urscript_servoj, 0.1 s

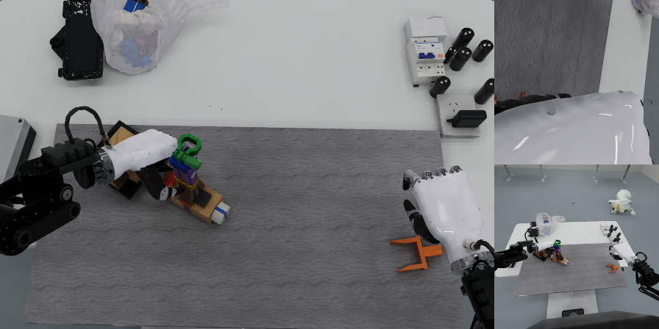R joints 3 -56 54 115 -126 -7 -28, 404 -249 196, 40 50 -77, 82 18 54, 17, tips -55 117 183, -63 160 203, -63 120 151, -83 124 141, -103 129 132. L joints -58 31 -7 -62 77 -9 -19, 438 115 148, -37 -67 -64, 87 -49 1, 27, tips 36 113 188, 39 178 198, 43 127 147, 64 131 139, 85 135 132. Camera 150 3 977, 36 1 -93, 2 -100 0
servoj([0.0438, -0.9841, 0.9376, 2.0154, -2.2058, -0.1242, -0.4958]) # right
rq_move(209) # right
set_thumb([-0.055, 0.117, 0.183]) # right
set_index([-0.063, 0.160, 0.203]) # right
set_middle([-0.063, 0.120, 0.151]) # right
set_ring([-0.083, 0.124, 0.141]) # right
set_little([-0.103, 0.129, 0.132]) # right
servoj([-1.0128, 0.5399, -0.1221, -1.0872, 1.3410, -0.1631, -0.3302]) # left
rq_move(178) # left
set_thumb([0.036, 0.113, 0.188]) # left
set_index([0.039, 0.178, 0.198]) # left
set_middle([0.043, 0.127, 0.147]) # left
set_ring([0.064, 0.131, 0.139]) # left
set_little([0.085, 0.135, 0.132]) # left

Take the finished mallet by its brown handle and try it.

rq_move(201) # right
set_thumb([-0.055, 0.118, 0.183]) # right
servoj([-1.0070, 0.5307, -0.1176, -1.0826, 1.3510, -0.1474, -0.3256]) # left
rq_move(255) # left
